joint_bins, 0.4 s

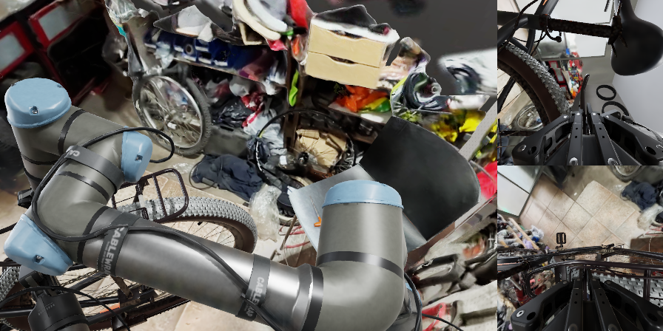R joints -36 -116 -52 -85 97 55, 519 286 592, 9 29 -95, 0 -96 -29, 10. L joints -38 -66 -153 38 53 -87, 446 348 591, 96 28 0, 1 -5 100, 11. Camera 84 51 1184, 55 -22 -80, -37 -93 0

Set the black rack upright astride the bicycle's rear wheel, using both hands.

128 128 125 130 128 128 0 128 125 126 133 128 128 0
